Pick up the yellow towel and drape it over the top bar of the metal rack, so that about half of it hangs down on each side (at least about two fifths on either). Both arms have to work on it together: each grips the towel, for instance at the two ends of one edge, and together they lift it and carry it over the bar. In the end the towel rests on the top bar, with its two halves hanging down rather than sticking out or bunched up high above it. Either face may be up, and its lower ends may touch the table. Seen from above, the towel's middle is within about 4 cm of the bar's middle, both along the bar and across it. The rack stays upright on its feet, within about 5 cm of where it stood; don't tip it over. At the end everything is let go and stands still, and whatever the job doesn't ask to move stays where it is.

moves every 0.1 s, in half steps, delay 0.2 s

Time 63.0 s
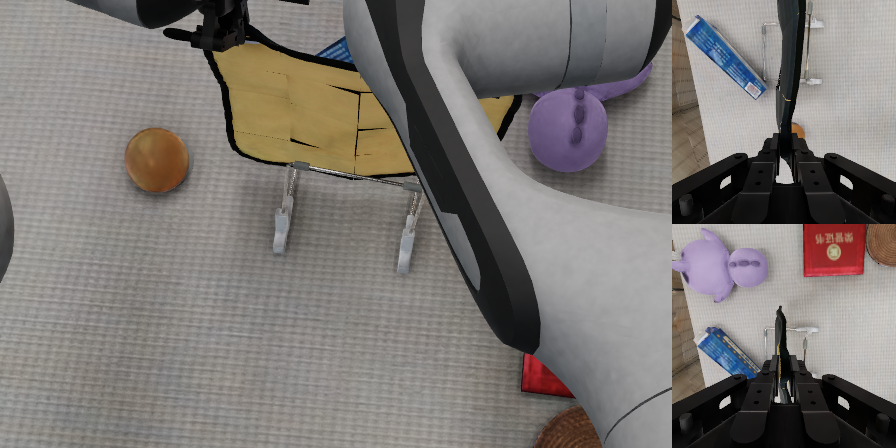C573 R530695346500600500483500401009e547617227 L478695355500600501483501401009e435617243

hold
hold
hold
hold
hold
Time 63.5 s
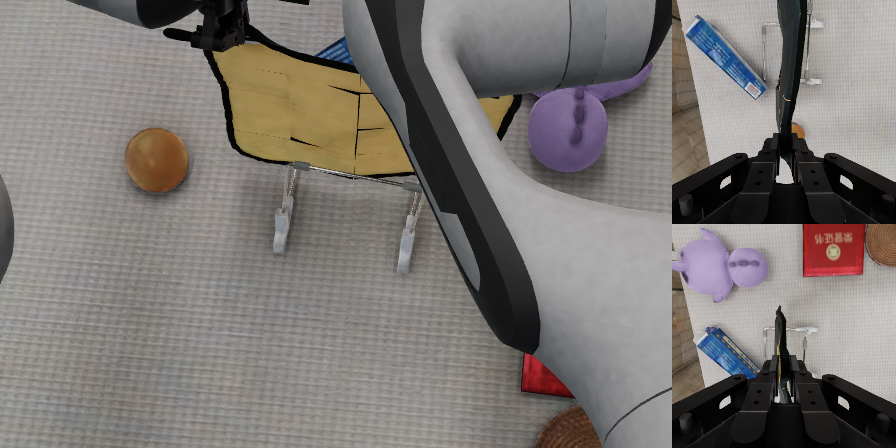C573 R530695346500600500483500401009e547617227 L478695355500600501483501401009e435617243

hold
hold
hold
hold
hold
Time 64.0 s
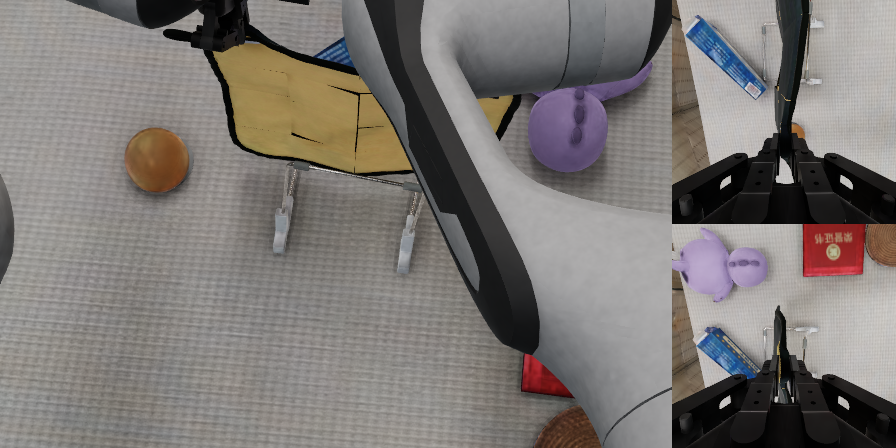C573 R530695346500600500483500401009e547617227 L478695355500600501483501401009e435617243

hold
hold
hold
hold
hold
